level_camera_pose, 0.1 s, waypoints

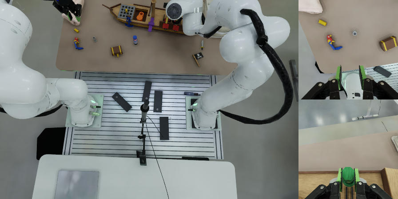R 173 878 845, 14 64 75, 98 1 -19, 25. L -389 751 639, 0 100 0, 98 0 -20, 38. Camera 1003, 1 97 25, 100 -1 0
R543720461514564575598501481025 L403688410500600500598500480038

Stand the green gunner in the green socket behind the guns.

R544720461514564575598500481000
